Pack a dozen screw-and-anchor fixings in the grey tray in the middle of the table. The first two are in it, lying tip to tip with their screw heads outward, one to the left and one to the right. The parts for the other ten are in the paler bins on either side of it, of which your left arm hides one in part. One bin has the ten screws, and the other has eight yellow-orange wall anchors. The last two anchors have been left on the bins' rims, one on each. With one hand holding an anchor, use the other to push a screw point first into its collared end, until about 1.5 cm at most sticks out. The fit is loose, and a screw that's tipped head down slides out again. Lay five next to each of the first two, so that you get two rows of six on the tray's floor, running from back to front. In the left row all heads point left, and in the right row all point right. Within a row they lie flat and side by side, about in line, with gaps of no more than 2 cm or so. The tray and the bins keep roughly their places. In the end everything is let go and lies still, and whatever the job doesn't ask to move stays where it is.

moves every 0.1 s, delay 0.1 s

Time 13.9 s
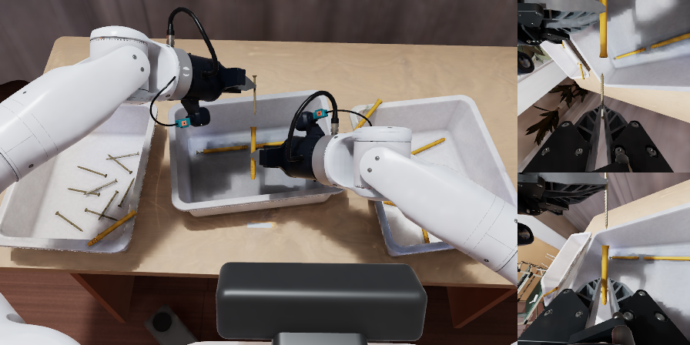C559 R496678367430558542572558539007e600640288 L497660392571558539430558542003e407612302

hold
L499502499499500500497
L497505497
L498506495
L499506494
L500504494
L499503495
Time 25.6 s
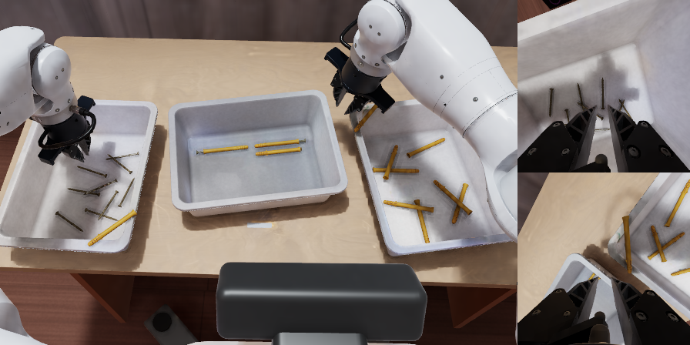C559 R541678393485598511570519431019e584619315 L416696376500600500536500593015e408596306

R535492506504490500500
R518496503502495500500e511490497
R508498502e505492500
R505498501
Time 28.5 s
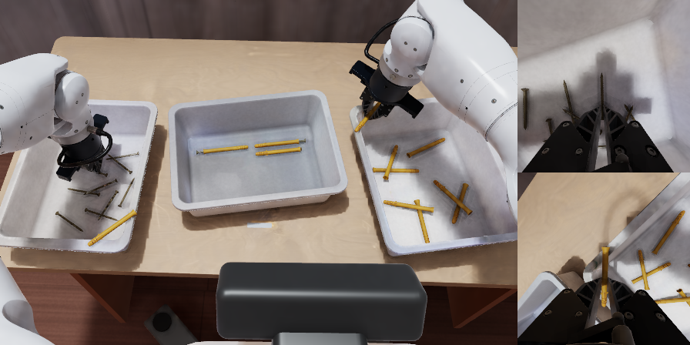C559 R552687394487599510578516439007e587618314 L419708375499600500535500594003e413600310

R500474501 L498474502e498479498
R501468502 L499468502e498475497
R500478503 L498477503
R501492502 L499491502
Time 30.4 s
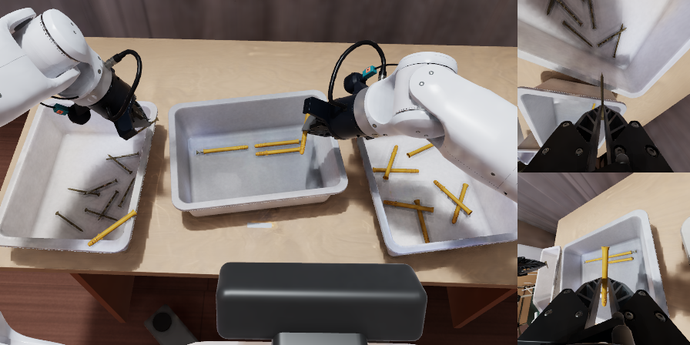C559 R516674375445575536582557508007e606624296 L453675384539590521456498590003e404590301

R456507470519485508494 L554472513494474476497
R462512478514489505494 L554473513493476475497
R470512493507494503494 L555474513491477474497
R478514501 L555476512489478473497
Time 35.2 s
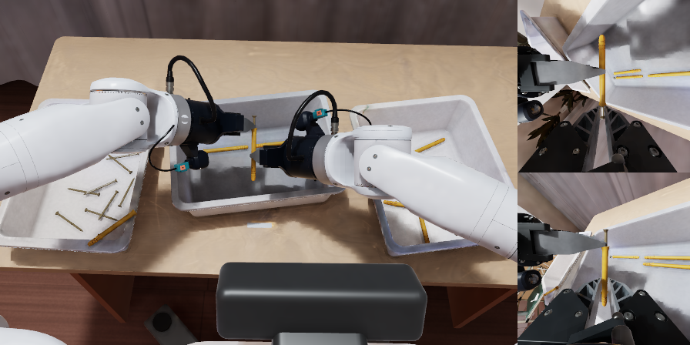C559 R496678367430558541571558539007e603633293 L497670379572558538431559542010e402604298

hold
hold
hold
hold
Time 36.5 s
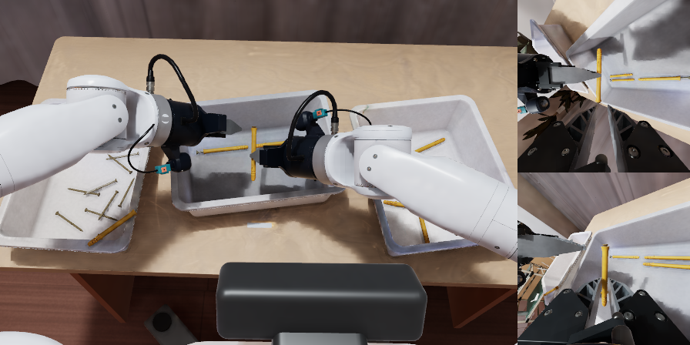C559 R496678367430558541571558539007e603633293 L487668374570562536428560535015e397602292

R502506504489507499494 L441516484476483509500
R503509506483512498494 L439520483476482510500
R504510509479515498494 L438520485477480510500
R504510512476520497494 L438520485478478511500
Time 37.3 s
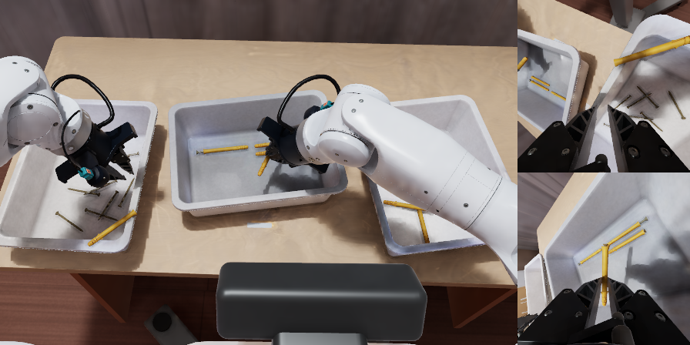C559 R504690374461585534579551465007e590636302 L437684360527596511417529453015e393597284

R500513509485530489494 L441522484485475516500
R500512510484531490494 L447520484487478515500
R500511510483531492494 L453517486490481514500
R500511511483531495494 L465513489493486511500
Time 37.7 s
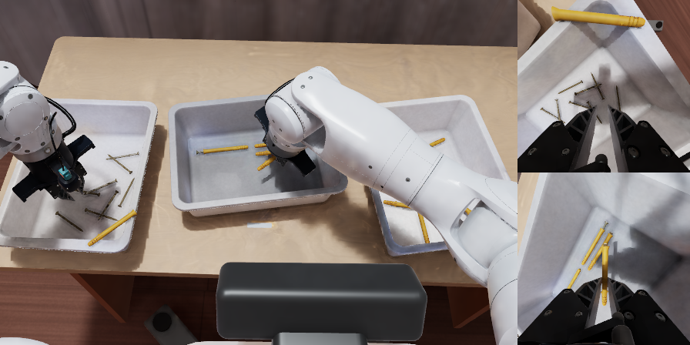C559 R507696377487596526562528426007e575636310 L416691354506600498432503426015e393599285

R501511511483531497494e454480518 L475510492495489508500
R501512509486527499494e462480514 L488506496498494504500
R503511511490523499494 L497503499
R501514506495513500494
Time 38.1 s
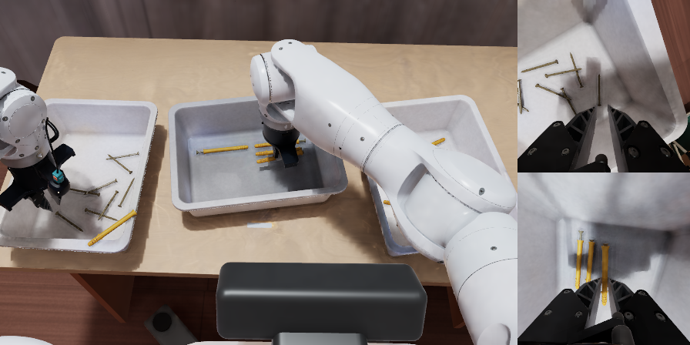C559 R509703381499600503520503402007e557630316 L404696351494599491446489417015e394600287

R497515502499504500494
R497511499
R498507498
R498503499499500501514
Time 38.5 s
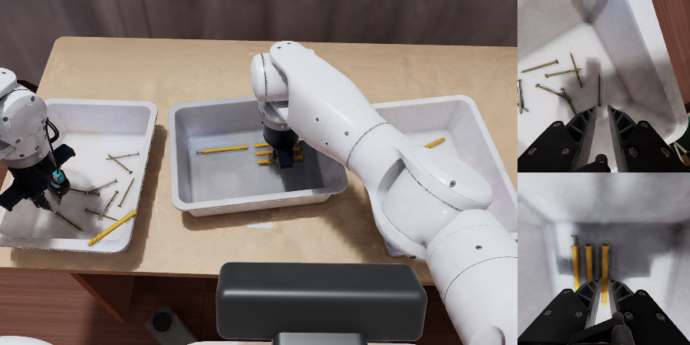C559 R509707382500600501512501401007e551629317 L404696351494599491446489416015e394600287

R499502499499500501507
hold
hold
hold
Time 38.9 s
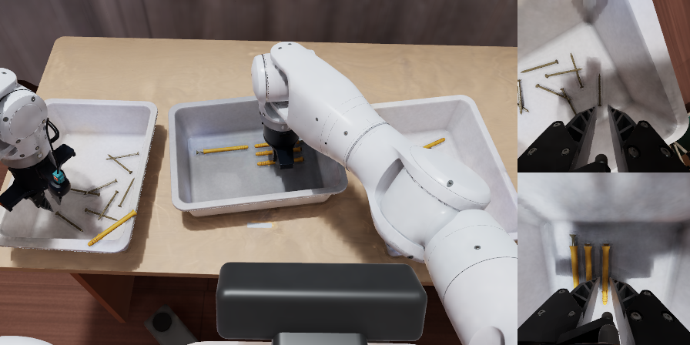C559 R509708382499600500512500401014e550629317 L404696351494599491446489417015e394600287

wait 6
R499491500 L500509501
R499482500 L499518502
R497469500501493500500 L499523500
R495462498502486499500 L499524499
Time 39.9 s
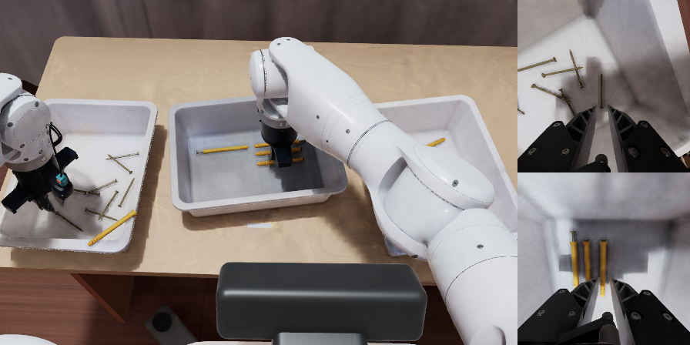C559 R508704381498600498514499401014e552628317 L404700352494600492446490416015e395601289

R489456495502476499504 L500519499
R485453492502470499500e513469512 L500513498
R485456492502472499505e511463513 L500508500
R492460497503476498500 L499506499
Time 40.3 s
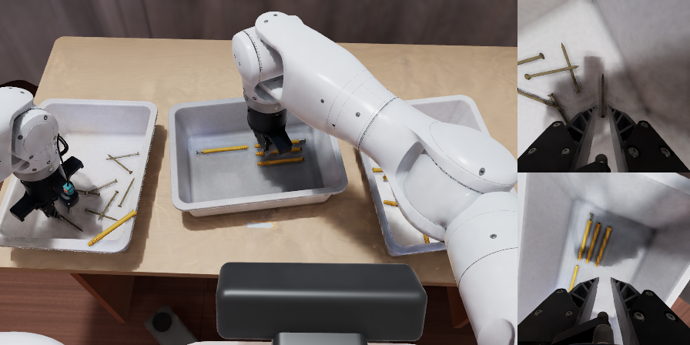C559 R501688376498600498548499412017e556621320 L404707351494599491446490416015e397603291

R495470498502482499500 L500504500499500500484
R496477500502487499500 L500502500499500500484
R500488501501494499500 L500501499500500500495
R501494502
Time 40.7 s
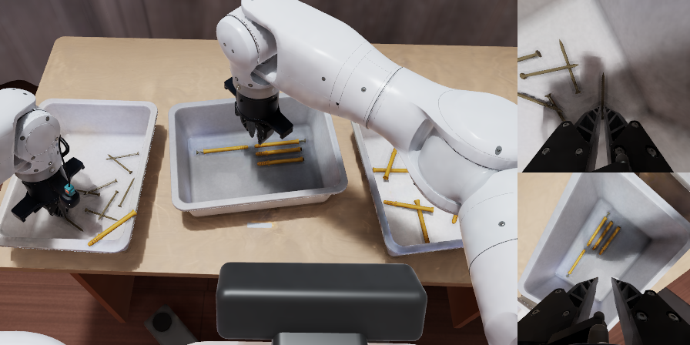C559 R498677375499600499567500426019e558611323 L404708352494599491446489417003e397604292

R501498501 L500493498
R501499501 L500486498
L500475501
L501468502
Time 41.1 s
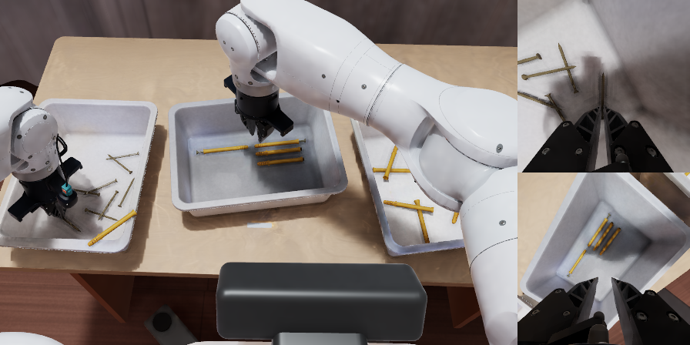C559 R498677375500600499568500426019e558610323 L404705351494599490446488417003e396603291

L501478503
L501491503
L501498500
hold
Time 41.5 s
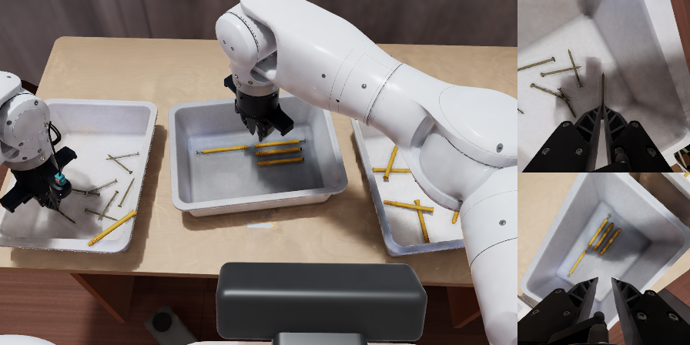C559 R498676375500600500568500426019e558610323 L404698351494599491446489417003e395600289

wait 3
R491499494501500501500 L499494507500506499497
R481499488502500502500 L498489514500513498497
R467500479503499504500 L496482525501522497497
R458501472503499505500 L495478530501529497497
R449500465503499506500 L494472537502534497497
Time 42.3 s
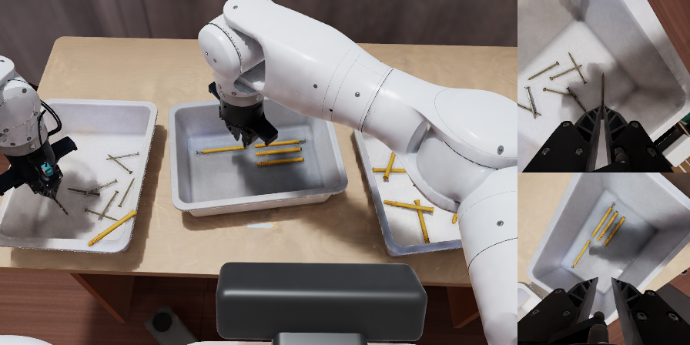C559 R489676370496600503567505426019e556611323 L403693357496600491426491433003e397599292

R444499463504499506500 L494470540502537496497
R441500460504498506500 L481460543505533499497
R464501474502498504500 L491479523501521500497
R465501474502499504500 L480469525501531502497e566438547
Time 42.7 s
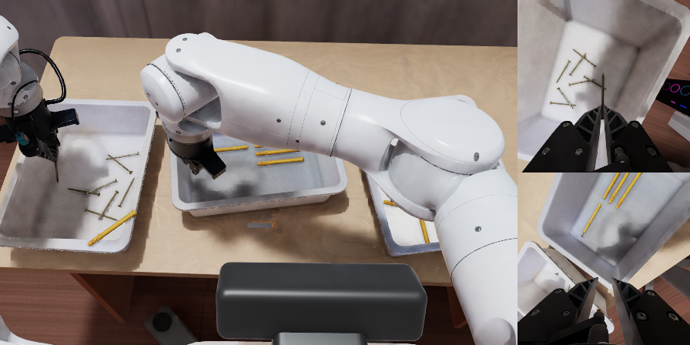C559 R468675357488599509567514427019e548614322 L406687371502600497405501470003e404591301

R454500471503501506500 L470455533502538503497e558458539
R440499459503498507500 L470446538502544502497e552476534
R446500462503498506500 L474447533500543502497e547488530
R453500466503498505500 L480450526497541502497e542497527
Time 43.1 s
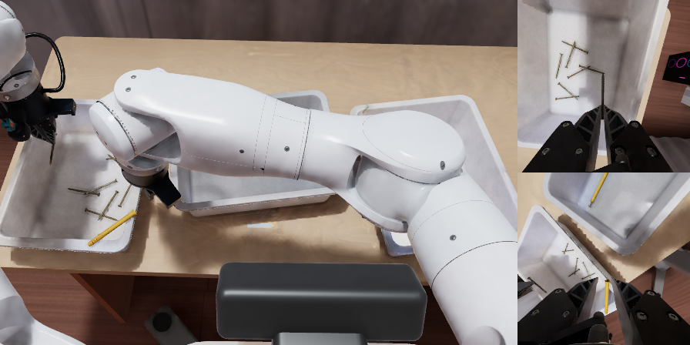C559 R450674346481597514565523428019e539616320 L403683381502600503400502496003e416581310

R465500474502499504500 L487459514495532502497e533500521
R473500480501500503500 L492470504494522503497e525500515
R486501490 L494483500495511503497e514501509
R495501495 L496496500498502502497
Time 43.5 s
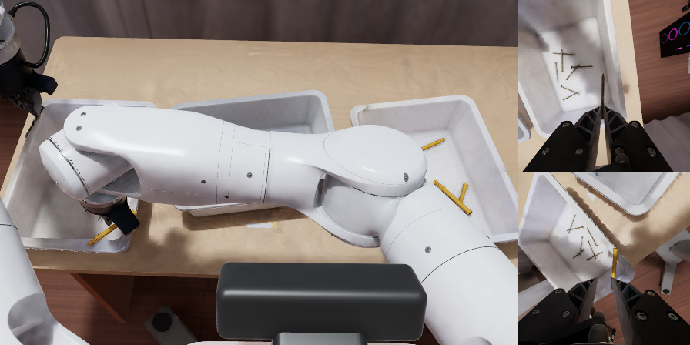C559 R436674337476596517564529429019e530617317 L399671386502600501403501526003e425580316

L498502498
hold
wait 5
R502510499490500491500
R503520497480501482500
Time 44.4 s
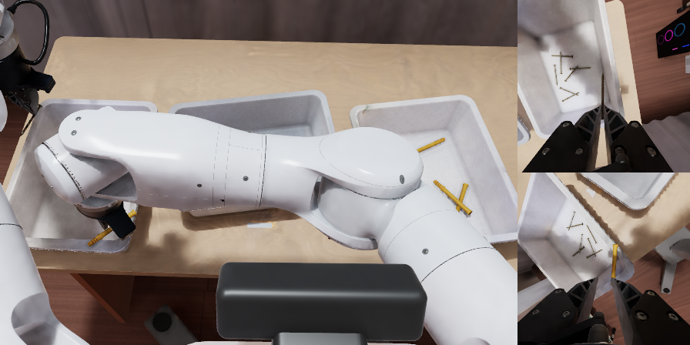C559 R436674336476596517564529429019e529618316 L399671386501600499404501527003e426581316

R503519497483502488500
R500508498494502497500
R501502499e498491501
Re499491502
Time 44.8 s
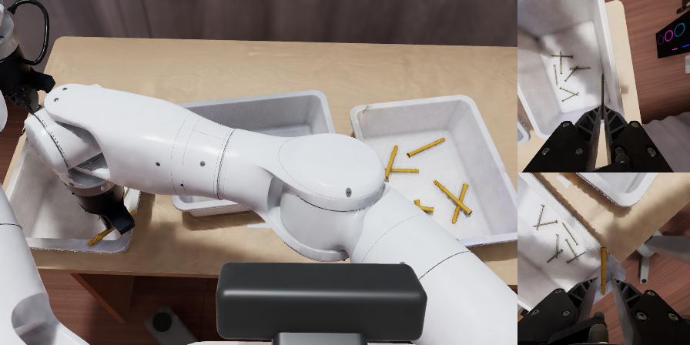C559 R438682334490599495565503424019e518614311 L399671386500600499404501527003e426581316

R502498505
R500499503
hold
hold
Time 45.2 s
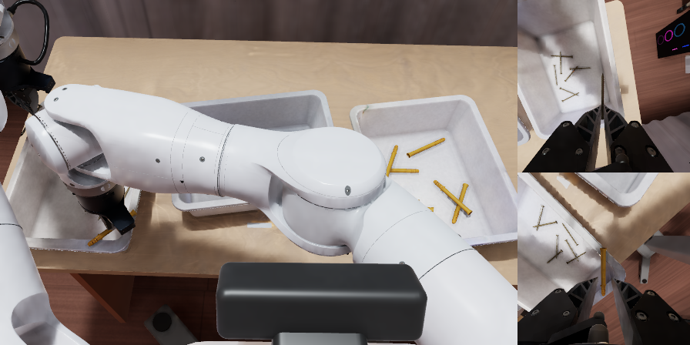C559 R438682335491600497565503424019e518612312 L399671386500600499404501527003e426581316

hold
hold
hold
R499502500502499500500
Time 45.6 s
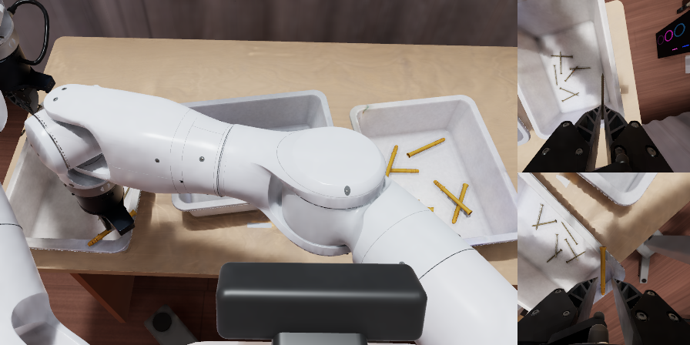C559 R438682335491599496565503424019e518612312 L399671386500600499404501527003e426581316

R498504500504499501500
R498506500505500502500
R499507500504500501500e505517498
R501509500e502519495
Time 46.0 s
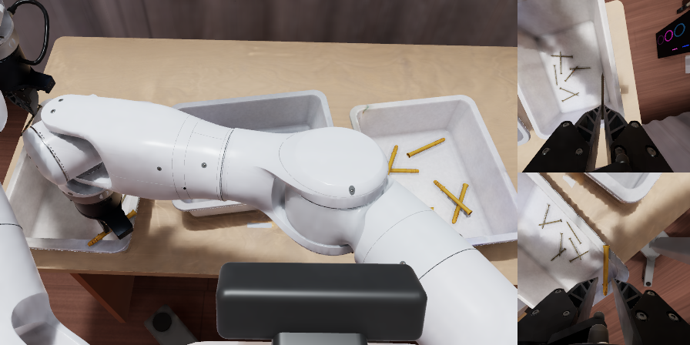C559 R437683336489599503566509425019e519613312 L399671386500600499404501527003e426581316

R499512494
R500511496
R500508498
R500505499499500500481
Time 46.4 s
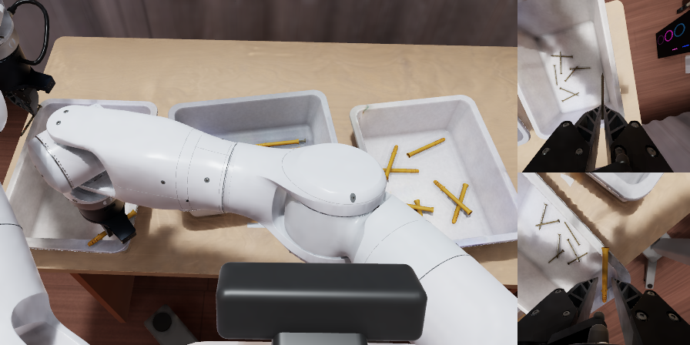C559 R437686335489599503566510425019e519618311 L399671386500600499404501527003e426581316

R500502499500500500481
R500501499500501500493
R500501499500501500494
R500501500500500500494
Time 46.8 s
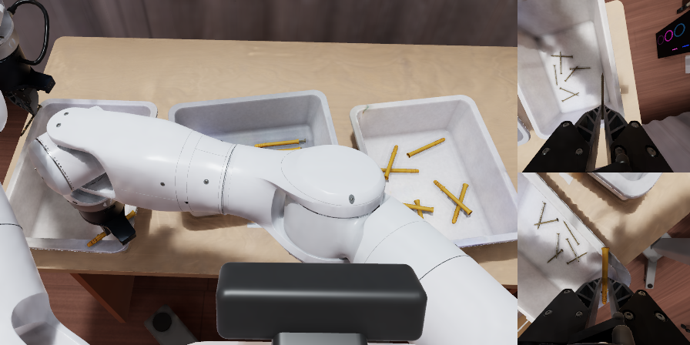C559 R437687335489599503566510425007e519618311 L399671386500600499404501527003e426581316

R500501500500500500494
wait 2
R500493500
R500486500
R500474501
R500467502
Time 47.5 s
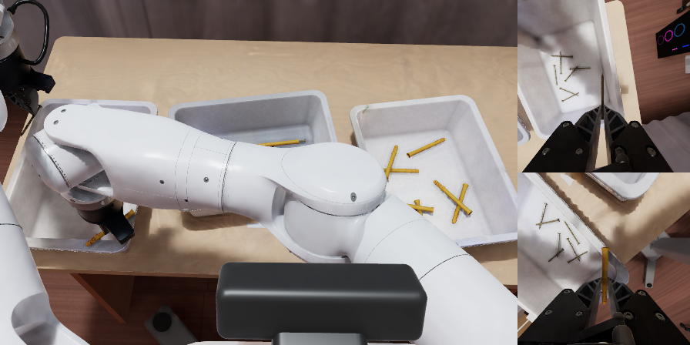C559 R437683334489599502566509425007e519617311 L399671386500600499404501527003e426581316

R499478503
R500491502
R501498500
hold
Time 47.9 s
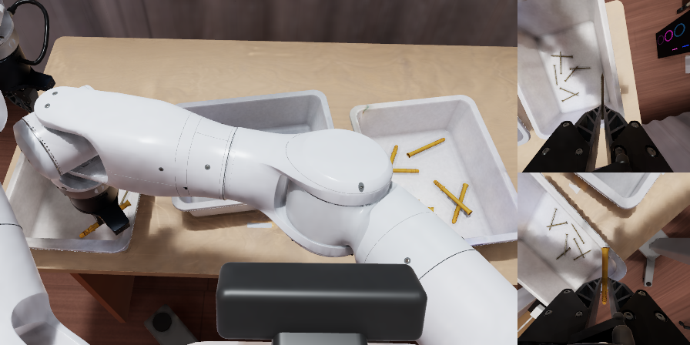C559 R437677335489599503566510425007e520613313 L399671386500600499404501527003e426581316

hold
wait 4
R508500505502496503494
R517499509504491505494
R532500516507486508494 L511498502502500498497
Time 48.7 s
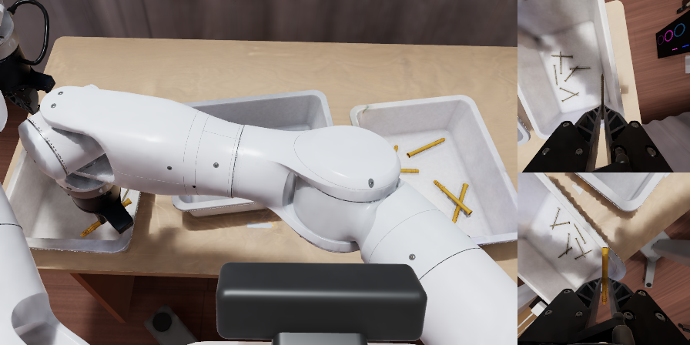C559 R438676336486599505569513429007e525614315 L399671386500600499404501527003e425580316

R540501520509483510494 L523497503504500495498
R551501525512480511494 L541493505506501490497
R557501528515478512494 L552490506507501487497e502475492
R561501529517478512494e591515493 L562488507508501484497e503475491
